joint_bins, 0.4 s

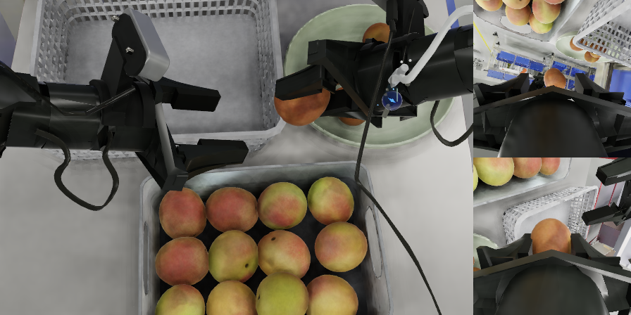R joints 12 101 -78 55 58 -11, 369 -54 167, 19 75 -63, -9 65 75, 41. L joints -15 94 -63 -73 53 88, 332 32 173, 22 -86 -47, 90 36 -23, 65. Camera 3 1 726, 47 2 -88, 1 -100 -2

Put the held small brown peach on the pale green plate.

114 141 112 109 136 99 110 144 117 134 133 139 123 198
